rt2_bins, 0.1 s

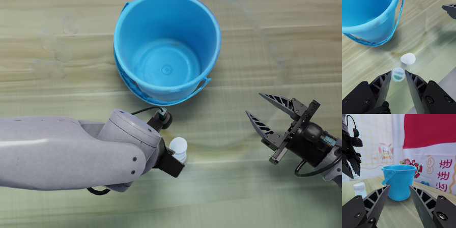R 351 -179 159, 71 71 0, 71 -71 0, 42. L 288 25 155, 20 -17 -97, -64 -76 0, 31. Camera 100 15 1097, 26 -3 -97, -12 -99 0

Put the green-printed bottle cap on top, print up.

0 129 126 128 128 128 128 114 126 124 130 128 128 128 176
